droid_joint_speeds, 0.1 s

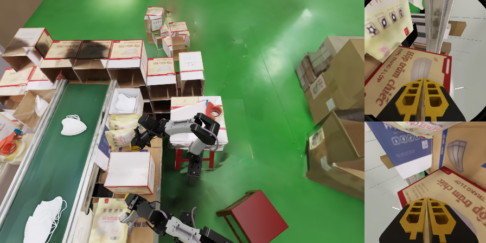R joints -10 76 38 -1 -41 82, 354 -148 153, 69 55 -48, -56 -1 -83, 0. L joints -16 55 12 26 8 -95, 299 96 150, 88 -38 -29, 31 0 95, 0. Camera 10 219 1135, 9 -51 -86, -98 -18 0

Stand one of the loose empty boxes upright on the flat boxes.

[-0.36, -0.51, 0.03, -0.82, -0.29, -0.34, 1.00, 0.36, -0.36, 0.20, -0.64, 0.32, 0.12, 0.80]
